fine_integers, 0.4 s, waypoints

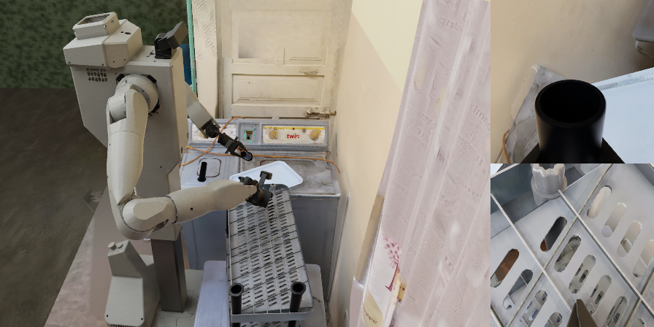R 494 -162 536, 31 59 -75, 90 -44 3, 0. L 368 287 456, 84 -30 -44, -54 -47 -70, 31. Camera 567 -1598 1704, -9 82 -56, 99 11 0
49384,-16206,53565,-22396,-14111,-8711,0,36783,28695,45626,-19906,14275,-14644,3119

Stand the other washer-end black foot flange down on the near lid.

48649,-16200,52893,-22479,-14023,-8321,0,32564,33347,42309,-23358,13799,-15438,0
